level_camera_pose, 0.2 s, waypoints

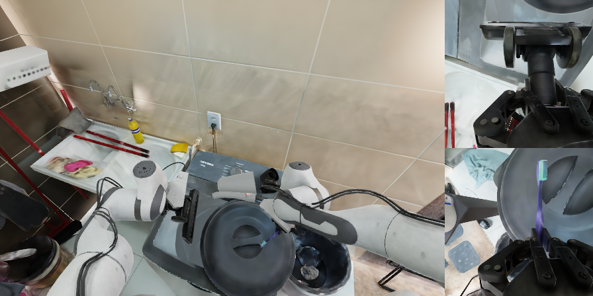R 214 894 382, -8 97 -23, -59 14 79, 13. L -262 837 477, -4 98 20, -7 19 -98, 40. Camera 1034, -2 71 70, 100 3 0
R554724346492597477441514579013 L434709369496598520493519402040

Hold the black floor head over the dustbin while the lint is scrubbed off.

R546730337498600499433499575000 L427726366499598519501519402000
